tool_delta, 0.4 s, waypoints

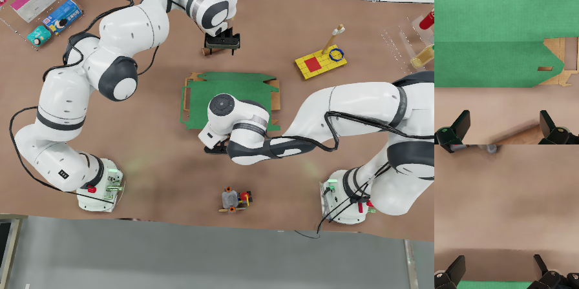R 35 991 286, 4 100 0, -100 4 1, 90. L 29 981 687, -1 99 -10, -100 -1 0, 91. Camera 1114, 1 96 26, 100 -1 0

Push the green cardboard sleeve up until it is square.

R497505498496500501501 L484491510502497502500
